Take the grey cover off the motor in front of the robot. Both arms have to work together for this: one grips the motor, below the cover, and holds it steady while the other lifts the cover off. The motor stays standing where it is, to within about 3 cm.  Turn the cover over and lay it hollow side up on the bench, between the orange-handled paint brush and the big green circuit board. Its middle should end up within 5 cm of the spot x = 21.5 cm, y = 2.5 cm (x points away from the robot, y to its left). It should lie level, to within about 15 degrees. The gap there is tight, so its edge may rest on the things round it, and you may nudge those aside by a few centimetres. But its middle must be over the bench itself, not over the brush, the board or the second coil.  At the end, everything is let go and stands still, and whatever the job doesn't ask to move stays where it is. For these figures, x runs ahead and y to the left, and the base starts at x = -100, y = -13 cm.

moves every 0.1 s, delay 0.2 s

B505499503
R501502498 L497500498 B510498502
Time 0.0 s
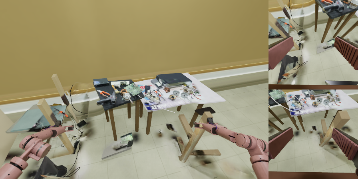C539 R613680384500565576600502499082e615626255 L388686381499569572600500501082e383625255 E500539

R501502498 L497501498 B515497501
B518496502
B519495502
B519495502
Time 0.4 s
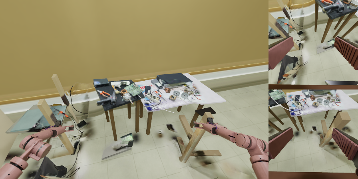C539 R613680384500565576600502499082e615626256 L388686382499569572600500501082e383625256 E500539

B519495501
B518495501
B518495501
B518495502
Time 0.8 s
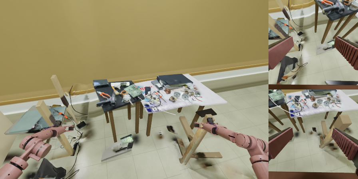C540 R611684386499565576600502500082e614630258 L386689381498569572600500502082e383629255 E500539

B519495502
B519495502
B519495502
B519496502
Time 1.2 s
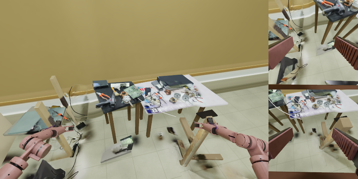C539 R615679385499565576600502499082e617624257 L390684381499569572600500501082e386624256 E500539

B519496501
B519496501
B519495502
B518495502
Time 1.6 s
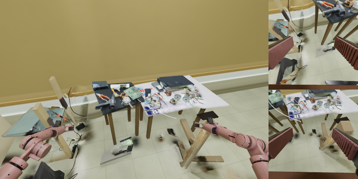C539 R614682384499565576600502500082e617627256 L389687378498569572600500502082e386627253 E500539

B518495502
B518495502
B519495501
B519495501
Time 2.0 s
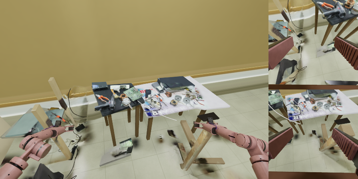C539 R614679384499565576600502500082e616624256 L388684380499569572600500502082e385624254 E500539

B519495502
B519495502
B519495502
B519495502
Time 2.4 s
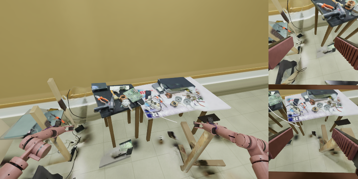C540 R612681386499565576600502500082e614627257 L386687381498569572600500502082e383626255 E500539

B519495501
B519495501
B518495501
B518495502
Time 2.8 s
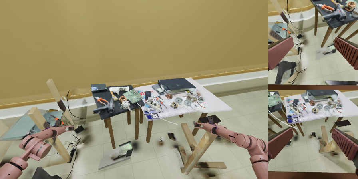C540 R610682388499565576600502500082e612628260 L385688384499569572600500502082e381627258 E500539

B518495502
B519495502
B519495502
B519495501
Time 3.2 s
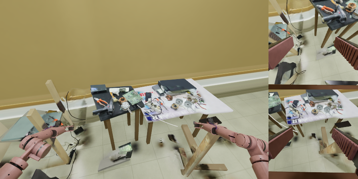C540 R613684383500565576600502499082e614629255 L388689381499569572600500501082e383629256 E500539

B519495501
B519496501
B519496502
B519496502
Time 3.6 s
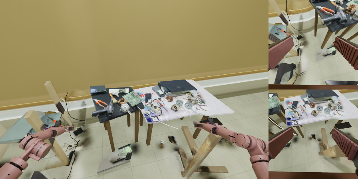C539 R614681386499565576600502500082e616627258 L389687382499569572600500502082e385626256 E500539

B518495502
B518495502
B518495502
B519495501
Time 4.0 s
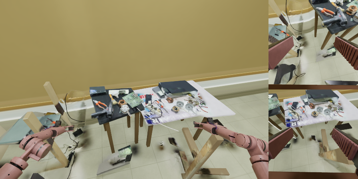C539 R614681386499565576600502500082e617626258 L389686381498569572600500502082e386626255 E500539

B519495501
B519495502
B519495502
B519495502
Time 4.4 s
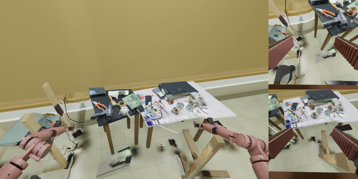C540 R615678384499565576600502499082e617624256 L390683380499569572600500501082e386623255 E500539

B519495501
B519495501
B518495501
B518495502
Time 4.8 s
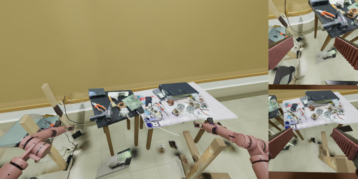C539 R611681385499565576600502500082e614627256 L386687379498569572600500502082e383626254 E500539

B518495502
B519495502
B519495502
B519495502
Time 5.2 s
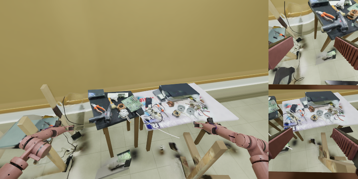C538 R612678386499565576600502500082e615624258 L387684382499569572600500502082e383624256 E500539

B519495502
B519495501
B518495501
B518495501
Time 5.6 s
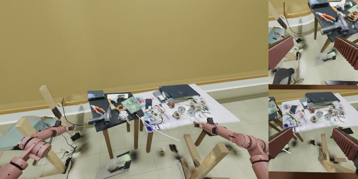C539 R615682384499565576600502500082e618627255 L390687378498569572600500502082e387627252 E500539

B518496502
B519496502
B519496502
B519495502
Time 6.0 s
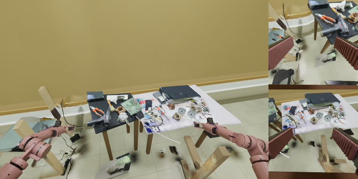C539 R615678381499565576600502500082e618624252 L390684376498569572600500502082e387623250 E500539

B519495501
B519495501
B518495501
B518495502
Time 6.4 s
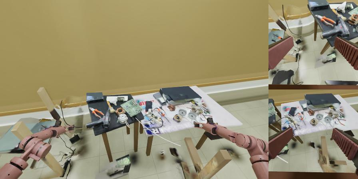C539 R617681383499565576600502499082e619626254 L392686379499569572600500501082e388626253 E500539

B518495502
B519495502
B519495502
B519495502
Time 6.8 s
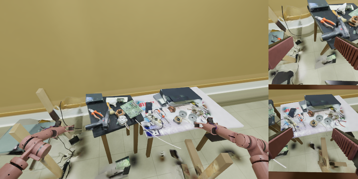C538 R612677388499565576600502500082e614623260 L387683384498569572600500502082e383622258 E500539

B519495501
B519495501
B519495502
B519495502
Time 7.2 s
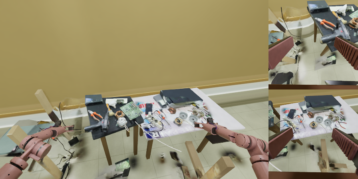C538 R615678383500565576600502499082e617624255 L390683380499569572600500501082e385623255 E500539

B518495502
B518495501
B518495501
B519495501
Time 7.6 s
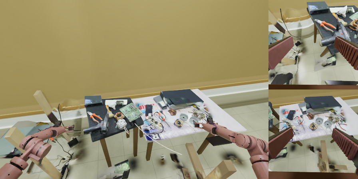C539 R612682385499565576600502499082e614628257 L387688381499569572600500501082e383627256 E500539

B519495502
B519495502
B519495502
B519495502
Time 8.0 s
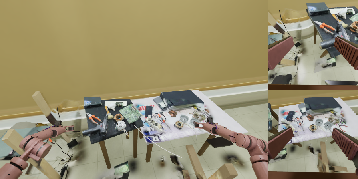C540 R611681383500565576600502499082e612627255 L386687380499569572600500501082e381626255 E500539

B519495502
B518495501
B518496501
B518496501
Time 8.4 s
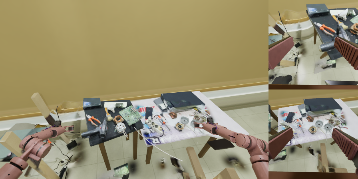C539 R612681384500565576600502498082e613626255 L387686383500569572600500500082e382626257 E500539

B519496502
B519495502
B519495502
B519495502
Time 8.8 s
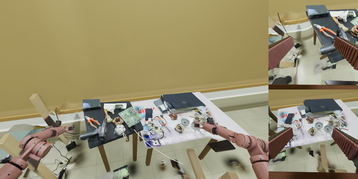C539 R611680384499565576600502500082e614625256 L386685380499569572600500502082e383625254 E500539

B519495502
B519495501
B518495501
B518495502
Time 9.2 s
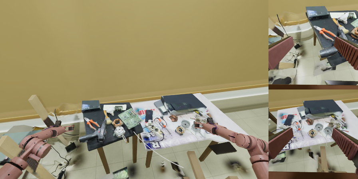C539 R612683389499565576600502499082e613628260 L386688385499569572600500501082e382628259 E500539

B518495502
B519495502
B519495501
B519495501
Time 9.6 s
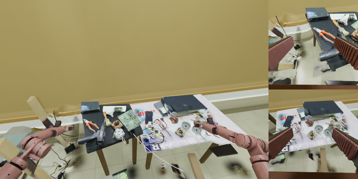C539 R613684385499565576600502500082e616630257 L388690381498569572600500502082e385629255 E500539

B519495501
B518495502
B518495502
B518495502
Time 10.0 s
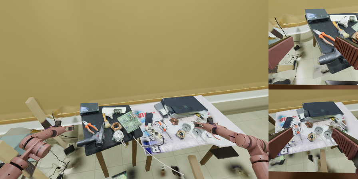C539 R614682385499565576600502499082e616628257 L389687382499569572600500501082e385627257 E500539

B519495502
B519495502
B519495501
B519495501
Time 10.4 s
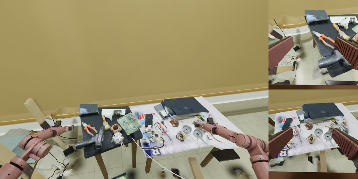C539 R614682384499565576600502500082e616628256 L389688380499569572600500501082e385627255 E500539

B519495502
B519495502
B519495502
B518495501
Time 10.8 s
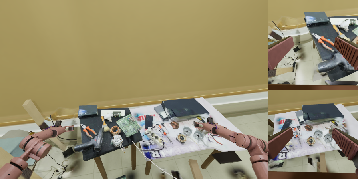C539 R613682386500565576600502499082e614628258 L388687384499569572600500501082e383627258 E500539

B518495501
B518495502
B518495502
B519495502
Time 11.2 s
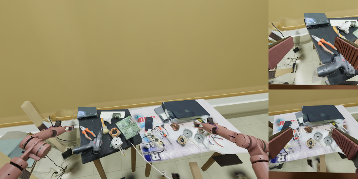C540 R613685386499565576600502500082e617631257 L388691380498569572600500502082e385630254 E500539

B519495502
B514497501
B509498500
hold
